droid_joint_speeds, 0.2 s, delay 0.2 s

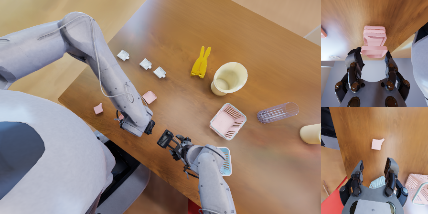R joints -25 -23 2 -111 -49 -46 35, 289 -185 101, -8 41 -91, 98 20 0, 65. L joints 9 -85 27 -96 9 25 -85, 199 75 76, -14 40 -91, -95 -32 0, 62. Camera 223 -144 847, 18 18 -97, 73 -68 1

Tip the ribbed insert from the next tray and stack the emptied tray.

[0.00, 0.00, 0.00, 0.00, 0.00, 0.00, 0.00, 0.46, -0.14, -0.14, 0.23, 0.07, -0.26, 0.00, 0.24, 0.60]
